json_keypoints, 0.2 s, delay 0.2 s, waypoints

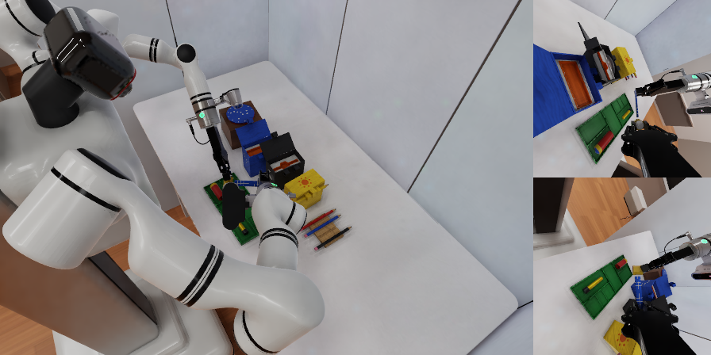R 329 -39 118, 25 67 -70, 41 58 70, 15. L 264 33 125, -10 -74 -67, -40 -58 71, 23. Camera 66 -501 847, 31 52 -80, 85 -52 0
{"right": {"points": [298.4, -119.0, 202.3, 321.7, -48.9, 106.1, 336.0, -28.5, 130.8]}, "left": {"points": [275.4, 121.2, 204.7, 255.0, 20.0, 139.9, 272.3, 45.1, 109.5]}}

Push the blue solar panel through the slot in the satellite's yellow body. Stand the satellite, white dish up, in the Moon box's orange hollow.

{"right": {"points": [296.9, -119.4, 201.0, 324.9, -42.5, 112.8, 332.8, -31.2, 127.3]}, "left": {"points": [275.2, 121.2, 204.9, 259.3, 26.7, 131.9, 267.3, 38.4, 117.8]}}
